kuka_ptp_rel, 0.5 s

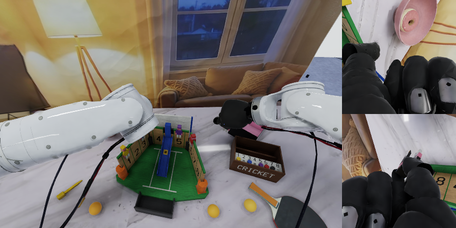R joints -17 -32 -1 -91 -60 -26 5, 553 -211 200, 33 -22 -92, -73 -68 -10, 13, tips -50 -118 188, -40 -138 195, -50 -116 104, -25 -109 113, -14 -106 107. L joints 21 -59 -6 -95 63 18 -70, 546 132 221, 10 39 -92, 99 -4 9, 30, tips -22 118 209, -9 146 209, -23 116 122, -2 109 119, 11 106 111. Camera 164 -9 619, 72 1 -69, 0 -100 -2

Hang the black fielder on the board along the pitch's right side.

R: PTP_REL {A1 -0.57, A2 -4.16, A3 3.11, A4 -9.94, A5 9.71, A6 16.88, A7 21.01}
R: GRIP(0.0)
L: GRIP(32.3)
